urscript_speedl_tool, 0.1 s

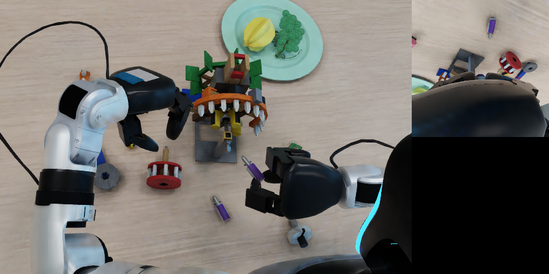R 198 581 207, -33 86 40, -84 -7 -54, 14, tips -32 76 131, -33 95 124, -59 42 53. L 38 549 248, 39 78 -49, 77 1 64, 20, tips 24 70 118, 25 97 120, 54 44 49. Camera 728, 17 89 42, 98 -19 0

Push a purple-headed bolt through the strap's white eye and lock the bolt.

speedl(in_tool([-0.038, 0.010, 0.039, -0.03, -0.15, 0.48]), a=5) # right
rq_move(255) # right
set_thumb([0.000, 0.000, 0.000]) # right
set_index([0.000, 0.000, 0.000]) # right
set_middle([0.000, 0.000, 0.000]) # right
speedl(in_tool([0.080, -0.122, -0.071, 0.01, 0.01, -0.03]), a=5) # left
rq_move(185) # left
set_thumb([0.000, 0.000, 0.000]) # left
set_index([0.000, 0.000, 0.000]) # left
set_middle([0.000, 0.000, 0.000]) # left
